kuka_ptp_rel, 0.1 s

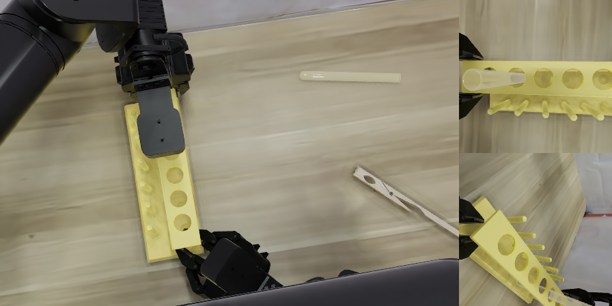R joints 12 -24 58 -95 -10 11 -12, 237 67 40, 57 60 -56, 72 -69 -1, 14. L joints -51 15 -72 -51 -55 -49 -63, 448 75 89, -1 0 -100, -3 100 1, 38. Camera 161 23 941, 21 -3 -98, -15 -99 0

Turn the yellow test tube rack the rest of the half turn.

R: PTP_REL {A1 -0.47, A2 -1.21, A3 -0.53, A4 -0.13, A5 -0.54, A6 -0.53, A7 1.34}
R: GRIP(9.2)
L: PTP_REL {A1 0.93, A2 0.68, A3 1.43, A4 -0.58, A5 1.50, A6 2.84, A7 -1.90}
L: GRIP(34.2)
